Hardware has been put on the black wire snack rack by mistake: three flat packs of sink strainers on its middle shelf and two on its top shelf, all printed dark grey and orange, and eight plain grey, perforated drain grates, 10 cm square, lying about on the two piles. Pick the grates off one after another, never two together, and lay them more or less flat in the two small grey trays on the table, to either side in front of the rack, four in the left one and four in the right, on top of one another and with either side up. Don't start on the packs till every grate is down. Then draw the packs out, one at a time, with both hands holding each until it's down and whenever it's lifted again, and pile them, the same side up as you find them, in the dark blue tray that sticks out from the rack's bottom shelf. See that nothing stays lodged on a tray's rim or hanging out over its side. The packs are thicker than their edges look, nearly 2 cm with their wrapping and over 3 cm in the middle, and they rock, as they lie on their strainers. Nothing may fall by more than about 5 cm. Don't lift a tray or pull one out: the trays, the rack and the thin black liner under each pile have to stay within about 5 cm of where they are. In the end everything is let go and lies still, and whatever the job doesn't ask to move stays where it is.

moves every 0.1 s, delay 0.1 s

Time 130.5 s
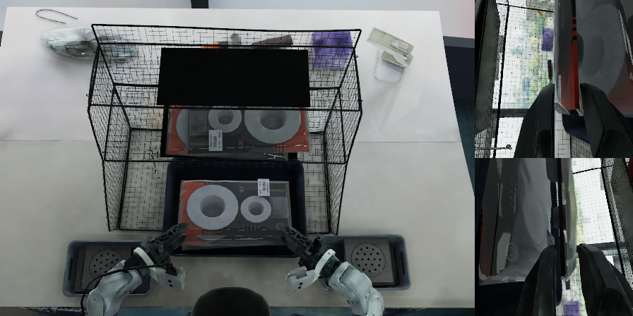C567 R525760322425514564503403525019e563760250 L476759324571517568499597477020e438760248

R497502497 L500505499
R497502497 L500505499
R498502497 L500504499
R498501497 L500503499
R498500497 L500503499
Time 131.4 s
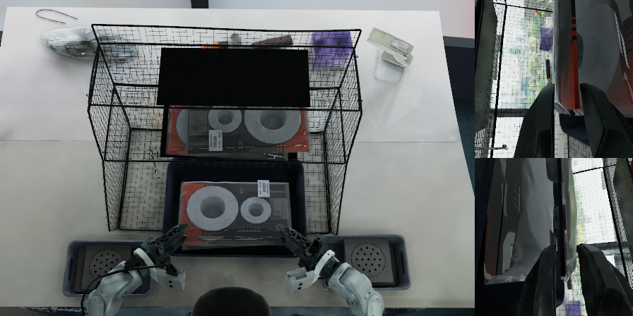C567 R525761322425515564502403526019e563759250 L476760323571518568499597476020e438759248

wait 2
R500499499492499497522 L500501500492500504521
R500500499485499495522 L499501499485501507521
R502501499479500493516 L499496499482500507516
R509507502476504491500 L496493501482498507500
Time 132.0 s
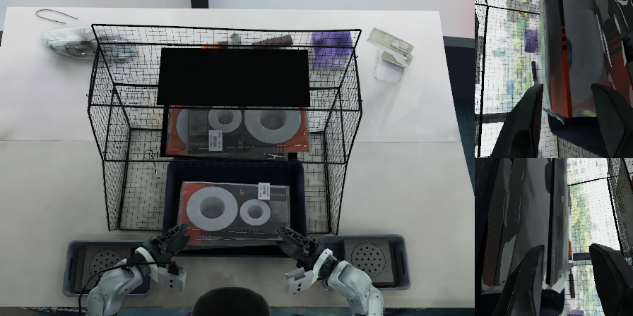C567 R523759320422522559498405532038e565758251 L476762322571531563491593465039e436758249

R511505499477504491500 L494493499482498507500
R513505498478504491500 L492492497483497507500
R519500494485504494500 L487488493490498503500
R523495490492504497500 L483483490497498500500
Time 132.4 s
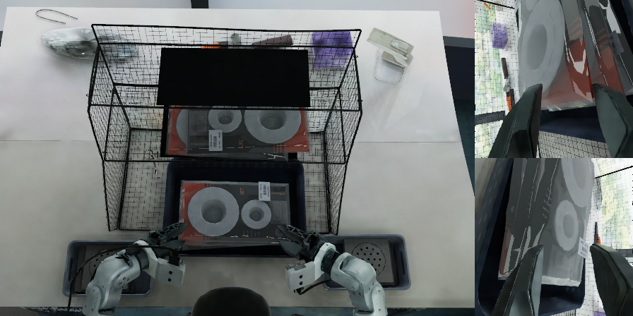C567 R524759319425541552489415552039e570754253 L475761321566551555482582446040e432754252

R524487492501503501500 L483475493506499496500
R520481495507502503500 L487468496511500494500
R514481500510501504500 L493468501514501492500
R510484503511502504500 L497471504515501491500
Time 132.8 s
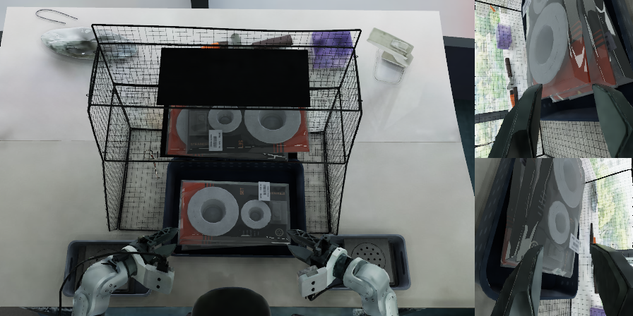C567 R529751315422535553492412546039e572752251 L471754317569545556484586451040e430752250

R509480511508503502500 L500468509513499493500
R511475519506505500500 L501462513510498496500
R515476525506506499500 L501458519511497496500
R519481527506507500500 L501459522513496495500
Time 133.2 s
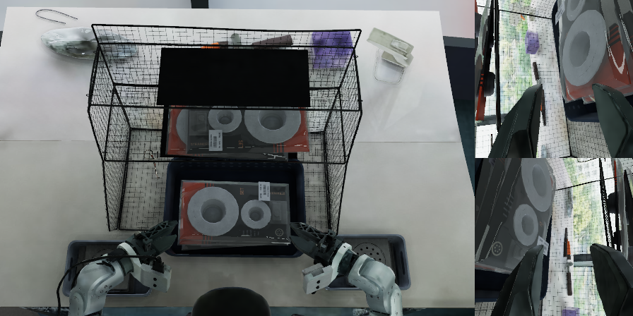C567 R529741319421524556495406533039e573752254 L472742320572533561488593464040e430752253

R520488525505507500500 L500466521512496495500
R523484531507508500500 L501466525514495496500
R525478539510510499500 L502461531517493496500
R526480539510510499500 L503463533518493496500
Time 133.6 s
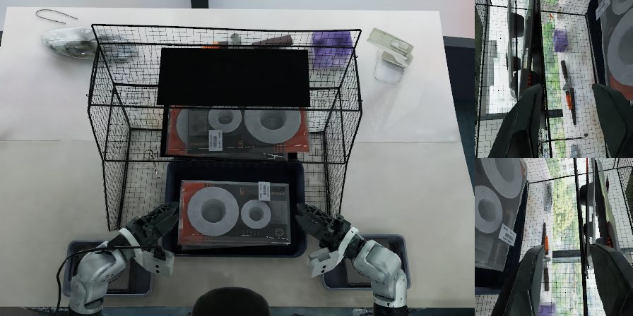C567 R532732329422513561499402519039e573750262 L474729328572518568493598482040e430751261

R524487533507509498500 L502470531516493496500
R522493527505508498500 L500481524511495497500
R521493524504507498500 L499486518508496498500
R520494522503507499500 L500490514506497498500
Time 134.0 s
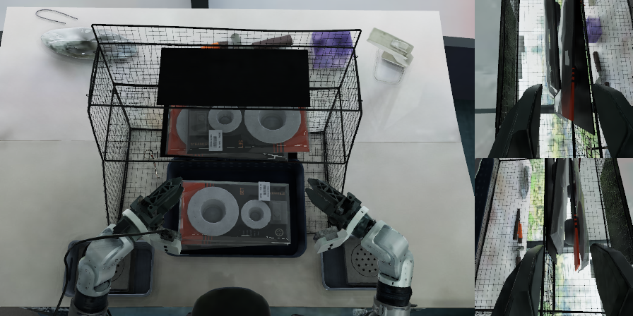C567 R536726337424505565500400508039e572748270 L476723336569506572495600495040e432750269

R519495521503506499500 L501490512505497498500
R517496519502506499500 L501491511503497499500
R515498518501506498500 L500492511503497499500
R512501514499505498500 L498493508502498498500
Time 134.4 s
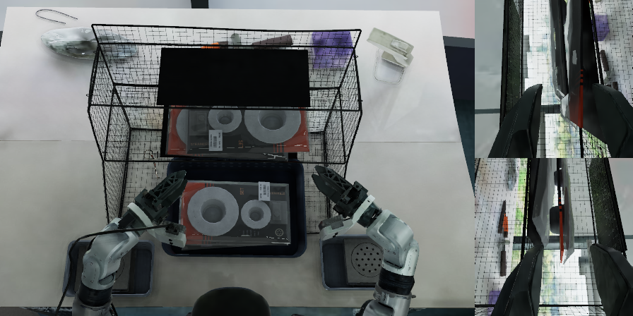C567 R539722342426500567501400501039e572746275 L478721339569504573495600499040e433750271

R510501514499505498500 L498494508502498498500
R508501513498505499500 L499492507502498498500
R508501512498505499500 L499492506502498498500
R507503512497505499500 L497492505502498498500
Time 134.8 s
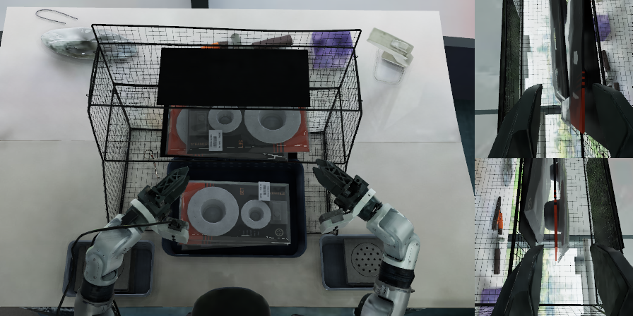C567 R539721344426498567500400498039e571744277 L479722340569504572495600499040e434750273

R506503513498505499500 L495492504502498498500
R506503512498504499500 L495492503502498498500
R506503511497504499500 L496492503502498498500
R505503511497504499500 L496492503502498498500
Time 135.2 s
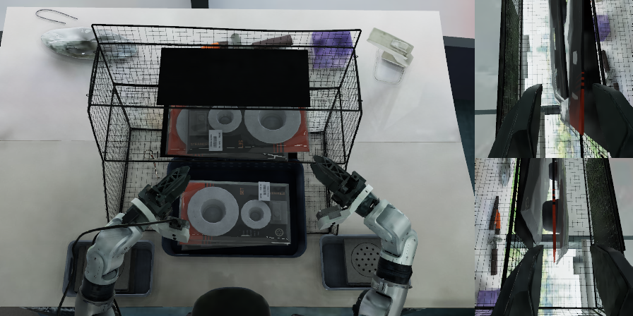C567 R538721346426498567500400497039e570744279 L479722341569504573496600499040e434750273

R506503510497505499500 L496493503502498499500
R508504509497505500500 L496495502
R509503507497505500500 L498497501
R509503506497505500500 L499498500
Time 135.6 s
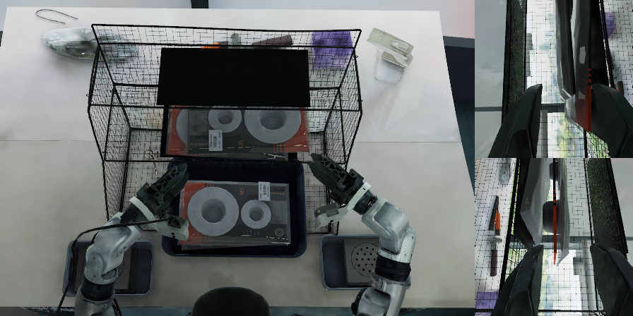C567 R537721347426498567500400497039e570744280 L478720341568502574497600501040e434749274

R509503506497505499500
R509503506497505499500
R508503505497504499500
R505501503
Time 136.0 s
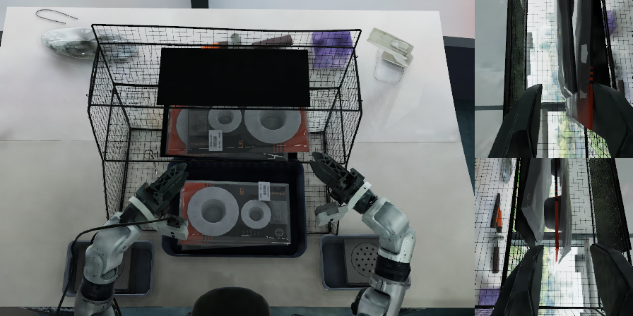C567 R538721348428500569499400499039e570744280 L478720341567502574497600501040e434749274

R503501502
hold
hold
hold
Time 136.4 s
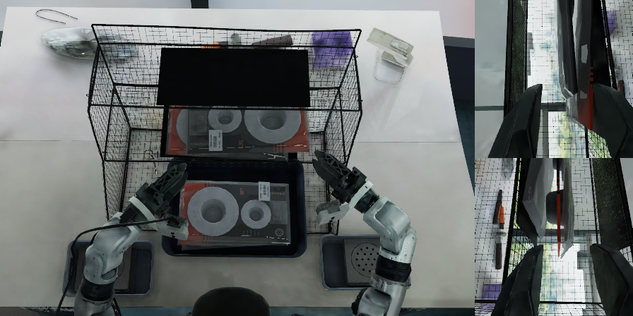C567 R539722349429501570499400500039e570744280 L478720341567502574497600501040e434749274

R497500503
R494500507
R492500509
R490501510
R490501510
